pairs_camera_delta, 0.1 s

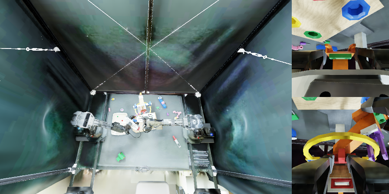R -15 140 1084, -15 -19 97, -98 16 -12, 18. L -76 197 1147, 45 -24 86, -79 -56 26, 47. Camera 1240, 2 -44 -90

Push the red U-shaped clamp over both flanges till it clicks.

R: position x=-1 y=+1 z=-2 rotation rx=+0.0 ry=-0.2 rz=-0.2 grip=+1 | L: position x=+0 y=-1 z=+0 rotation rx=-0.2 ry=-0.2 rz=-0.3 grip=+15
